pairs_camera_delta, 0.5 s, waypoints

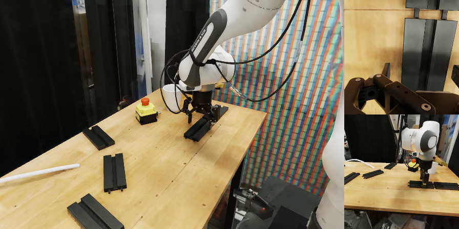R 113 47 954, -1 88 47, 85 26 -46, 88. Camera 508, 0 -88 -47

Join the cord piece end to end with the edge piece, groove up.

position x=-99 y=-6 z=-105 rotation rx=-0.3 ry=-14.7 rz=-8.5
